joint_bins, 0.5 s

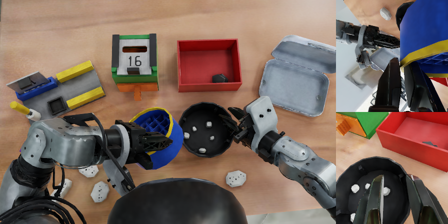R joints -4 -59 8 -33 65 29 4, 259 -121 80, 66 55 -51, 52 -82 -22, 23. L joints -45 51 -13 -25 21 -64 -64, 195 17 164, 12 -78 -62, 50 59 -64, 6. Camera 113 16 689, 25 -1 -97, -4 -100 0

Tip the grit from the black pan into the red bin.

121 131 132 130 130 134 116 76 116 130 121 112 139 117 119 0
